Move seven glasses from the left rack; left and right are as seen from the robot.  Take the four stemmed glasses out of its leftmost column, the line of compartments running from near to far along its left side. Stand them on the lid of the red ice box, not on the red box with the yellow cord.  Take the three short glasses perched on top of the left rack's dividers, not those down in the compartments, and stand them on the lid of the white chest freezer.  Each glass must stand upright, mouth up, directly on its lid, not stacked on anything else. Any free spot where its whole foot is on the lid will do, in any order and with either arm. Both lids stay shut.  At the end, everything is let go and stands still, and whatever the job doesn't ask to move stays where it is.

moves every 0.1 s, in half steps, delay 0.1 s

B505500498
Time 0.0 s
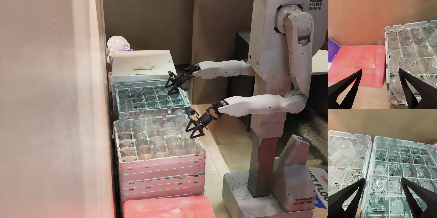C527 R503777870422562492480487597089e652744890 L530777727425562477482515597089e677744764 E500564

R498496502 B510500499
R498496502 B515501499
R500496500 B518501500
B520501500
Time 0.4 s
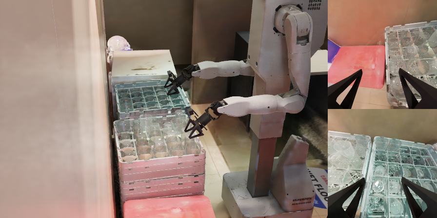C527 R501777870422562492480487597089e651744890 L528777727425562477482515597089e675744764 E500564

B520502500
B520502500
B520502500
B520502500
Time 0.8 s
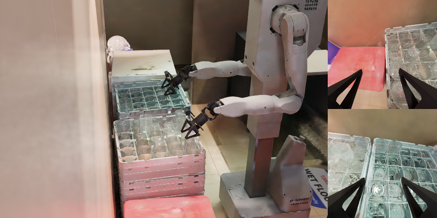C527 R496777869422562492480487597089e646744889 L523777726425562477482515597089e670744763 E500564

B520503500
B520503500
B520503500
B520503500
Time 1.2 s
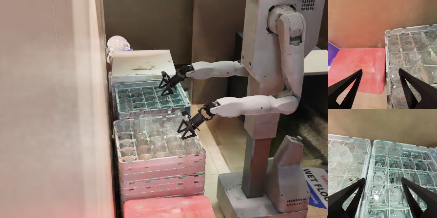C527 R491777868422562492480487597089e641744888 L519777725425562477482515597089e665744762 E500564

B520503500
B520503500
B520502500
B520502500
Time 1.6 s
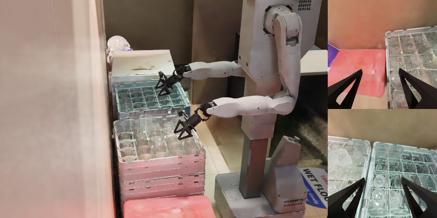C527 R486777867422562492480487597089e636744887 L514777724425562477482515597089e660744761 E500564

B520502500
B520503500
B520503500
B520503500
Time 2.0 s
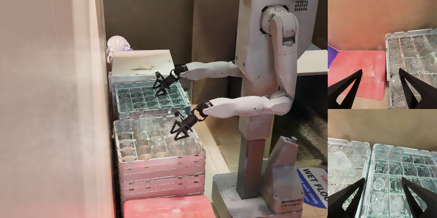C527 R481777866422562492480487597089e631744886 L509777722425562477482515597089e656744760 E500564

B520503500
B520503500
B520503500
B520502500
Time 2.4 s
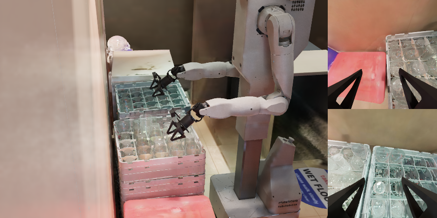C527 R477777864422562492480487597089e627744884 L504777721425562477482515597089e651744758 E500564

B520502500
B519502500
B519503500
B519503500
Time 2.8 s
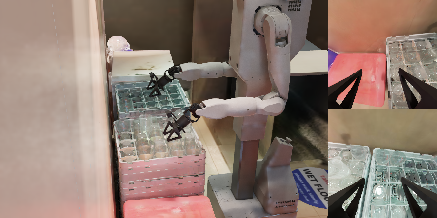C527 R472777863422562492480487597089e622744883 L499777720425562477482515597089e646744757 E500564

B520503500
B520503500
B520503500
B520503500
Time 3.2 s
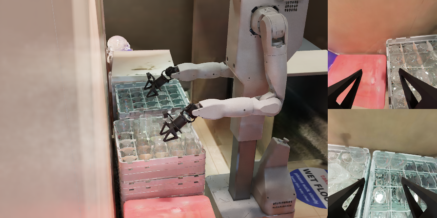C527 R467777862422562492480487597089e617744882 L494777719425562477482515597089e641744756 E500564

B520503500
B520502500
B520502500
B520502500
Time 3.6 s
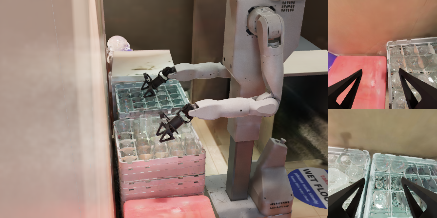C527 R462777861422562492480487597089e612744881 L490777718425562477482515597089e636744755 E500564

B520503500
B520503500
B520503500
B520503500
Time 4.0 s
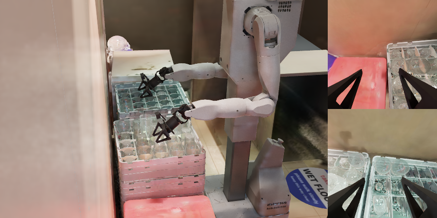C527 R457777859422562492480487597089e607744880 L485777716425562477482515597089e632744753 E500564

B520503500
B520503500
B515502500
B510502500
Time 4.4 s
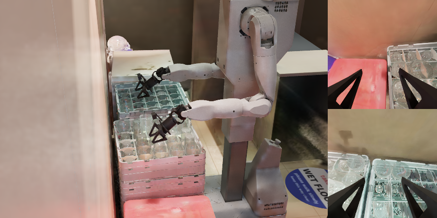C527 R453777858422562492480487597089e603744878 L480777715425562477482515597089e627744752 E500564

B505502500
hold
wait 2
L501508508501502492491
L503516517505506485491
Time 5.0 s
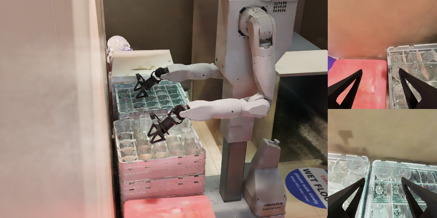C527 R451777858422562492480487597089e601744878 L479777715426563477482515597087e625744752 E500564

L501524529506508477477
L501526531507510473482
L496530534509510471473
L496534532509510471483
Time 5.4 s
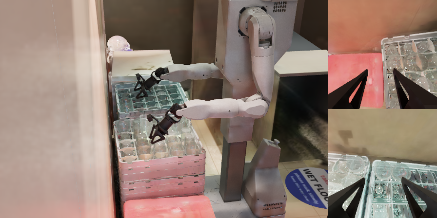C527 R451777858422562492480487597089e601744878 L480783722437576485491512599057e622744749 E500564

L495520515505506483491
L495514507502504486489
R500492500 L491510504502502488489
L487514504502502490494
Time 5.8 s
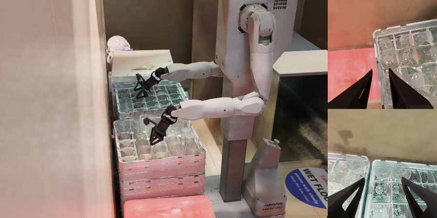C527 R451777858422562492480487597089e601740878 L480790726447584491497508600036e616739746 E500564

L489510506502502490500
R502506500 L491506506501502494500
R502504500e500500500 L491502503e491494460
Re500508500 L492506501e495502460
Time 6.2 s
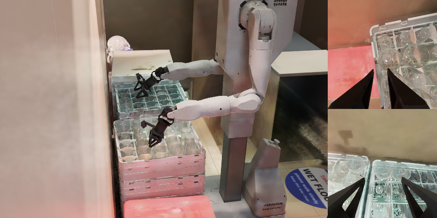C527 R451776858422563492480488597089e601736877 L478794728452587493498507600033e612735745 E500564

R498506500 L492510488
R498508500 L490512476
R500504500 L491514494
L494512501
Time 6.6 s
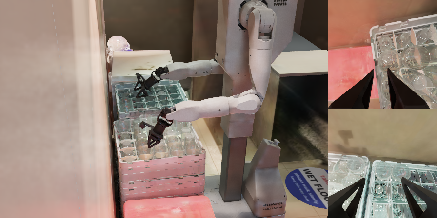C527 R451776858422562492480487597089e601736877 L477795727452587493499507600033e610734741 E500564

L496506501
L496502499
L496502499
R500504500
R500504500
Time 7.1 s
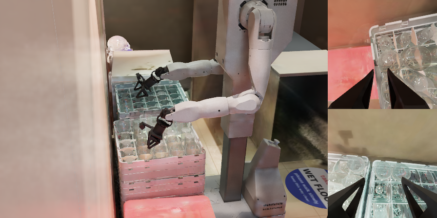C527 R451776858422562492480487597089e601736877 L476796727452587493499507600033e610734741 E500564

hold
R500504502
R500504500
R500504500
hold
R500504500
R500504500
R500504500
L497518495
L492532490
L488544490
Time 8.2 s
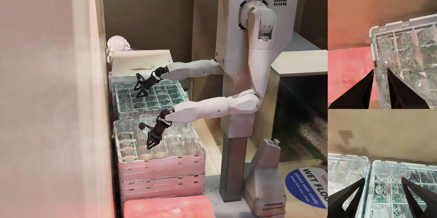C527 R451776858422562492480487597089e601736877 L475798726451587493499508600033e609733741 E500564

L483548491
L483542495
L482532499
L484526499
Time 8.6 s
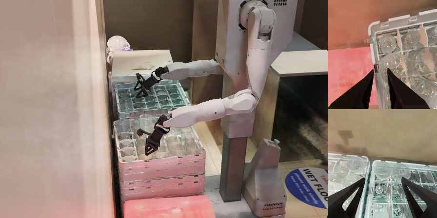C527 R451776858422562492480487597089e601736877 L473806724452587492498508600033e604733741 E500564

R500504500 L484526499
R500504500 L492518501502502498467e485500491
L498508502502502498467e494500491
L500502500502500500481
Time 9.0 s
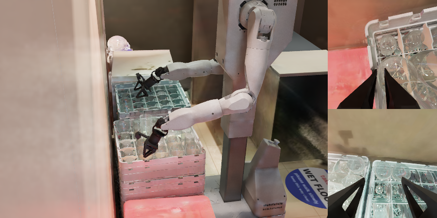C527 R451776858422562492480487597089e601736877 L471810724452588493499508600014e600732741 E500564

R500504500 L496500501502500502491
L497502504500500502491
L498502502500500502491
L498486502
L498472502
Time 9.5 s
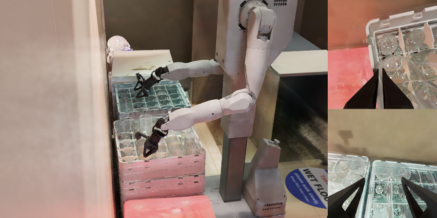C527 R451776858422562492480487597089e601736877 L471810724453588493499508600009e601732740 E500564

L498444502
R500504500 L498422502
R500504500 L495400503
L496392499
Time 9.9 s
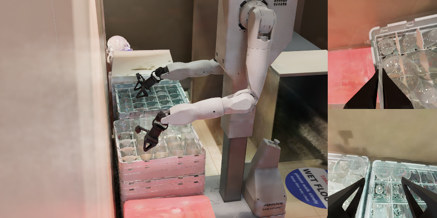C527 R451776858422562492480487597089e601736877 L471798725453588493499508600009e603732738 E500564

L496398497e500438307
L504396489e489416279
L505392485e485416302
L505392483e482418328
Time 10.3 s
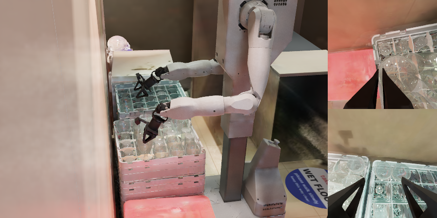C527 R451776858422562492480487597089e601736877 L470787726452587493499507600009e604728724 E500564

L507416483e485434367
R500504500 L509444481e490452407
R500504500 L506468481e495472446
R500504500 L498482479
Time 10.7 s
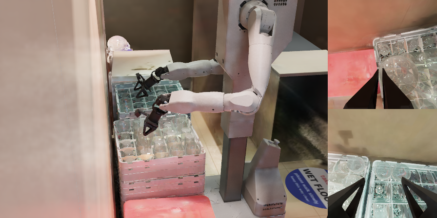C527 R451776858422562492480487597089e601736877 L471777727453588494500506600009e603720707 E500564

L494492491
L495496503
R500504500 L497496504
L496496501
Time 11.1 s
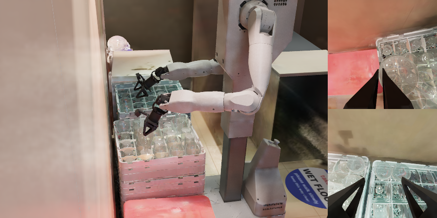C527 R451776858422562492480487597089e601736877 L471776724452588492499508600009e603719705 E500564

R500504500 L496496499
R500504500 L496498497
R500504500
R500504500
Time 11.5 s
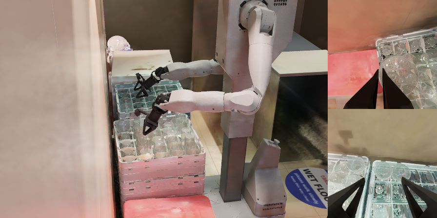C527 R451776858422562492480487597089e601736877 L471775725452588493499508600009e603718705 E500564

R500504500
R500504500
R502504500
R500504500 L505504485
L508502469
L513502441e507464440
R500504500 L516504422e510450425
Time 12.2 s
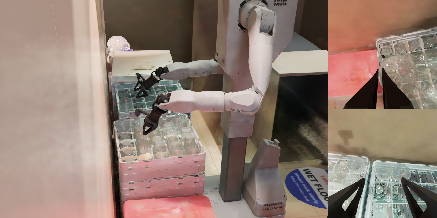C527 R451776858422562492480487597089e601736877 L471774723452587495500506600009e603717702 E500564

R502504500 L514500409
L512496402
R500504500 L512498411
L516504426e508452445
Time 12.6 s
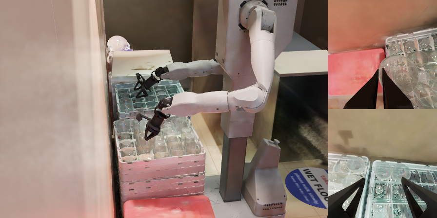C527 R451776858422562492480487597089e601736877 L474774708452587494500507600009e606708690 E500564

L523514427498496498491e510452447
R500504500 L524514421498494498491
R500504500 L523520419496488501491
R500504500 L533536431498488502491
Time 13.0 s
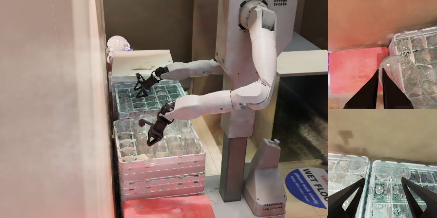C527 R451776858422562492480487597089e601736877 L478775695452588493497506600009e608701683 E500564

R500504500 L547558452500486498491e527492487
R500504500 L556570461501484496491e526498490
L551564463499486496491
R500504500 L545556455498484500492
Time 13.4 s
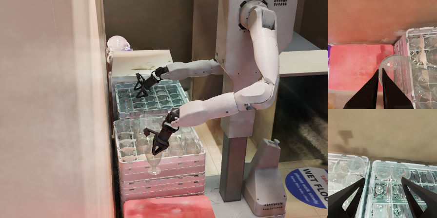C527 R451776858422562492480487597089e601736877 L485784687453588489488506599009e612699680 E500564

R500504500 L543556455498484500491
R500504500 L546558460498484498491
L549564464501484496492
L549562464500484498491
